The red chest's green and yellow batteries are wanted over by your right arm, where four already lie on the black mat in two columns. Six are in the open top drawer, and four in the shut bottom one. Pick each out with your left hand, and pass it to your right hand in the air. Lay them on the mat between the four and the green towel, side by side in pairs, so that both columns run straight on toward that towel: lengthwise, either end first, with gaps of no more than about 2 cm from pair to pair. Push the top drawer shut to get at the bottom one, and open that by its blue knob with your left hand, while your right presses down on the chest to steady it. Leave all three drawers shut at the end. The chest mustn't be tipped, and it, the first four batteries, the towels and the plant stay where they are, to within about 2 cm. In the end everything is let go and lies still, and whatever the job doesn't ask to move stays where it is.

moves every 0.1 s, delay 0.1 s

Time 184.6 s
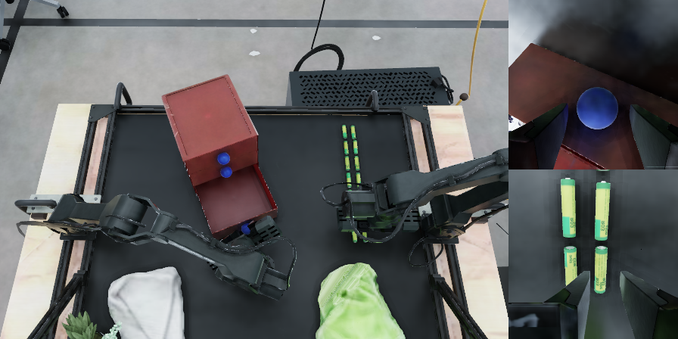C566 R572751320496600499600504501022 L493751323505568573417543466046

R501486500500500505507 L494500514
R502486501500500506507 L494500514
R502486501500500506500 L494500514
R503486500500500506500 L494500514
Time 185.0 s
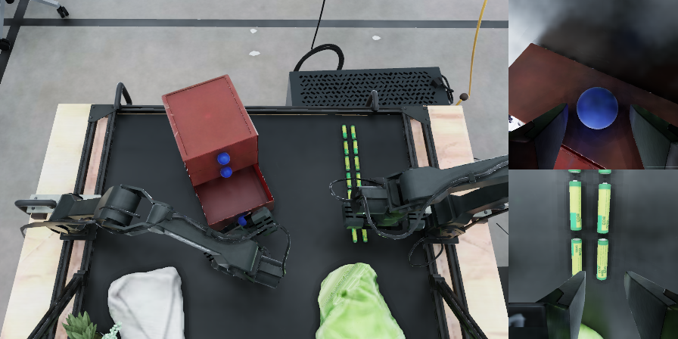C566 R573745320488599499599512500029 L491751329505568573417543466046

R502486500500500506507 L494500515
R502486500500500506507 L494500515
R502485500500500506505 L494499514
R502485500500500506500 L494500514
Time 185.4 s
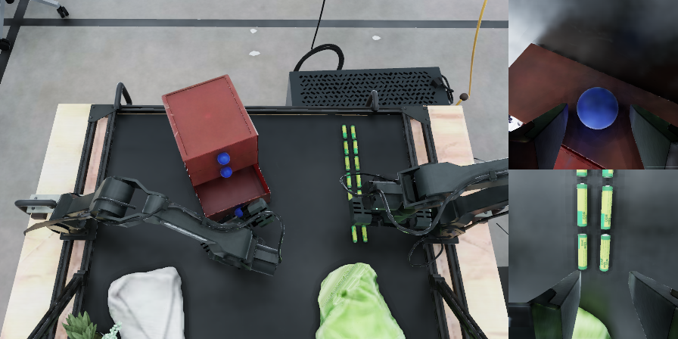C566 R573740320481598499598519501035 L489751333505568573416543466046

R502486500500500507500 L494500514
R502486500501500506500 L494500514501500500500
R501491500500501504500 L494500514
R501497500 L494500515
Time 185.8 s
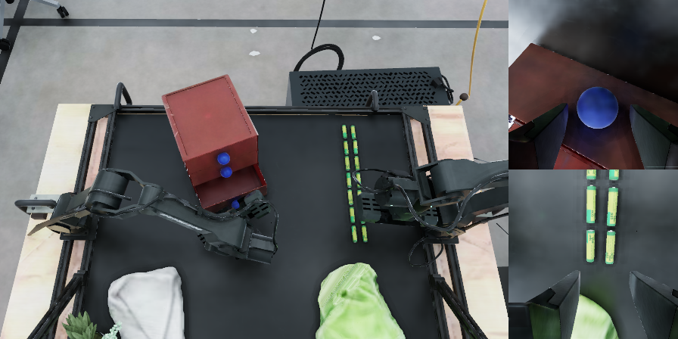C566 R574735320473596500596527501036 L487751339505568573416543466046

L493500515
L494500514
L494500514
L494500514
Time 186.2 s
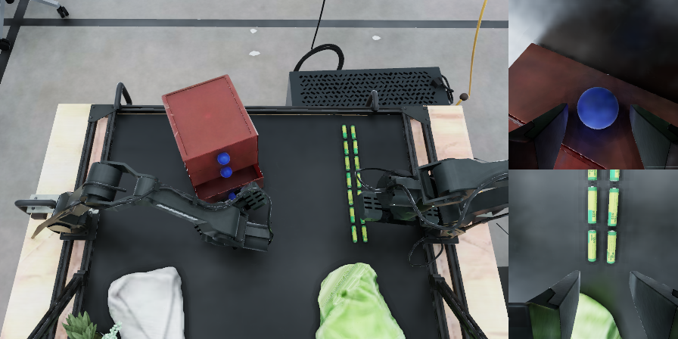C566 R574735321472596500596528500036 L485751344505568573416543466046

L493500515
L494500514
L494500514
L494500514
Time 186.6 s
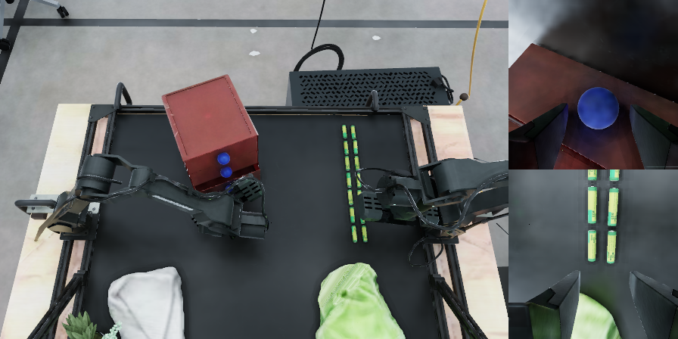C566 R574735321472596500596528500036 L483751350505568573416543466046

L495499512
L497500508
L498500504
L498500502
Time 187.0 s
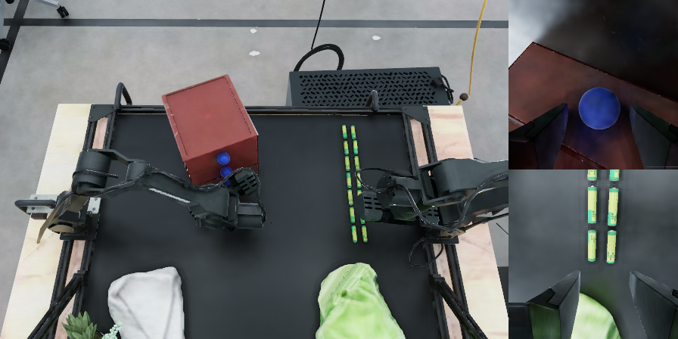C566 R574735321472596500596528500036 L482751353506568573416543466046

L500496498
L501493495
L502492493
L502492493
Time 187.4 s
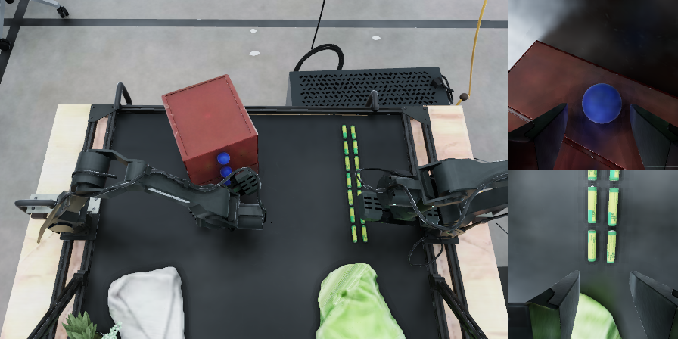C566 R574735321472596500596528500036 L482749352505568573416543466046

L503493494
L502494494
L502495494
L501495495
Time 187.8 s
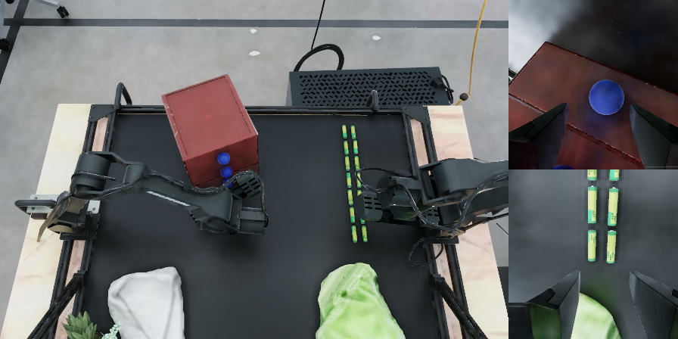C566 R574735321472596500596528500036 L483747350505568573416543466046

L501496496
L502496497
L502496497
L500497497
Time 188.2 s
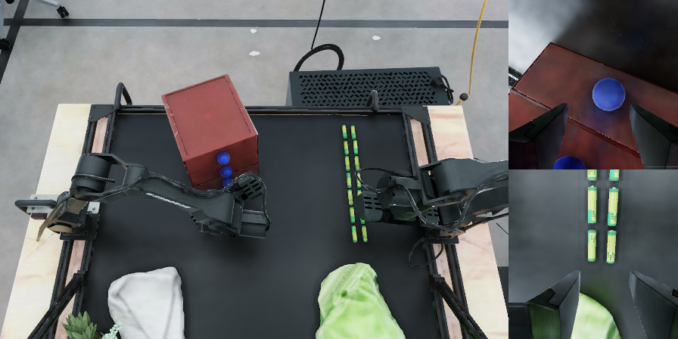C566 R574735321472596500596528500036 L484745348505568573416543466046

L501496496
L501496497
L501497498
L501498498
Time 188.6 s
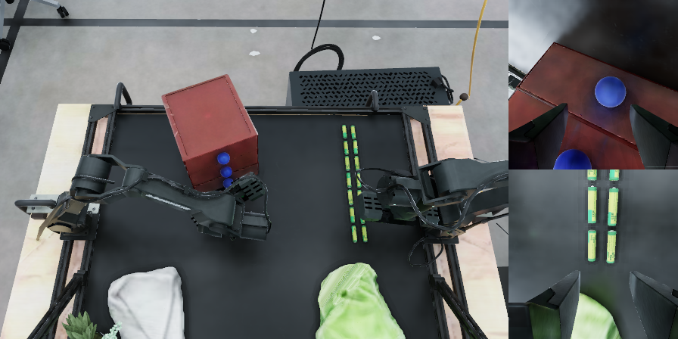C566 R574735320472596500596528500036 L484744347505568573416543466046

L501497497
L501496496
L501497497
L501497497
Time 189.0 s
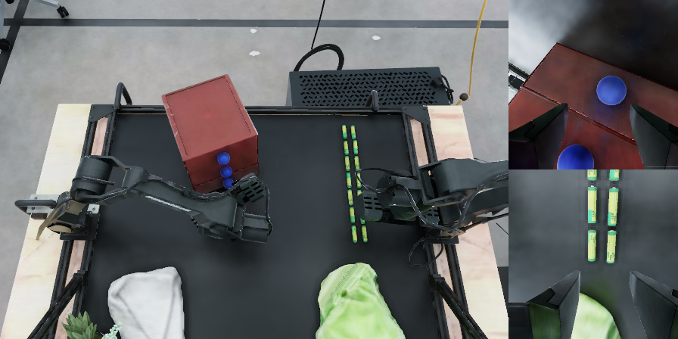C566 R574735321472596500596528500036 L484743346505568573416543466046

L501497497
hold
hold
hold
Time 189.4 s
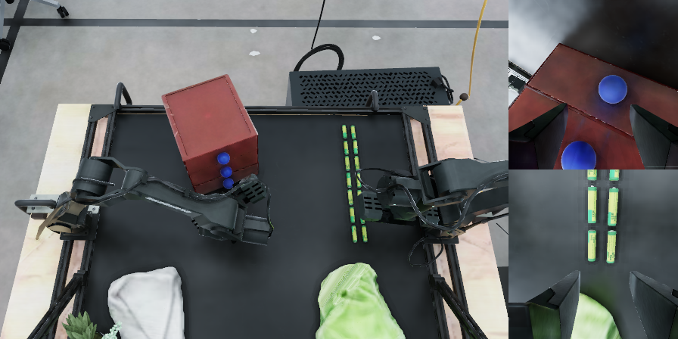C566 R574735321472596500596528500036 L485742345505568573416543466046

hold
hold
hold
hold
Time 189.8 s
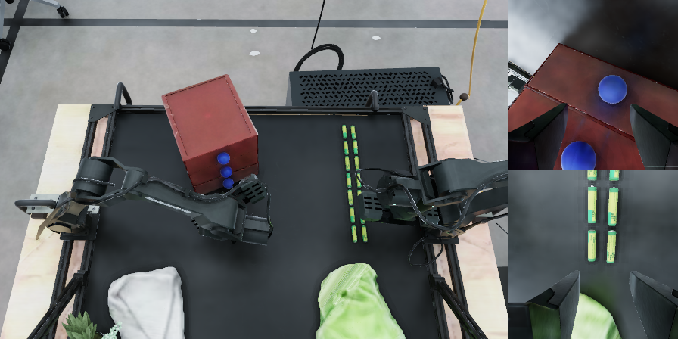C566 R574735321472596500596528500036 L485742345505568573416543466046

hold
hold
hold
hold
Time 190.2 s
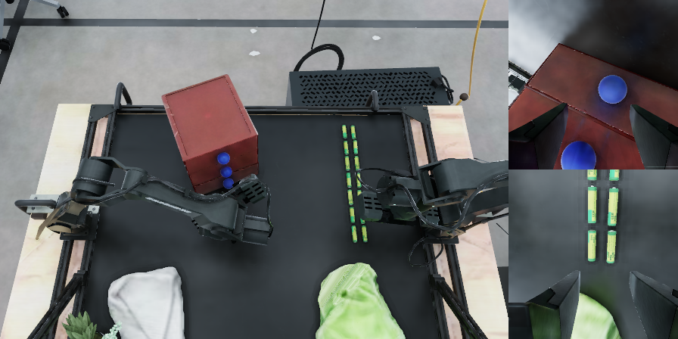C566 R574735321472596500596528500036 L485742345505568573416543466046

hold
hold
hold
hold
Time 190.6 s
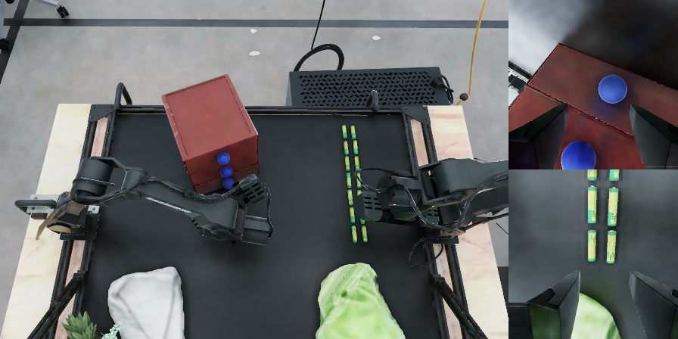C566 R574735321472596500596528500036 L485742345505568573416543466046

done
